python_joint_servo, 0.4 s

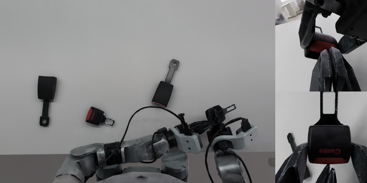R joints 38 -14 -12 -46 96 20 -44, 174 -218 60, 71 -7 -70, -67 -38 -64, 52. L joints -26 10 -78 4 -2 3 12, 154 -194 67, 35 -93 -12, -91 -31 -29, 0. Camera 167 1 721, 13 1 -99, -1 -100 -1
right.servo_j([0.655, -0.243, -0.203, -0.804, 1.668, 0.356, -0.763])
right.gripper.move(0.052)
left.servo_j([-0.447, 0.167, -1.369, 0.062, -0.036, 0.058, 0.216])
left.gripper.move(0.000)

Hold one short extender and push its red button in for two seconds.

right.servo_j([0.659, -0.251, -0.205, -0.806, 1.676, 0.359, -0.762])
right.gripper.move(0.011)
left.servo_j([-0.470, 0.117, -1.349, 0.132, -0.050, 0.051, 0.205])
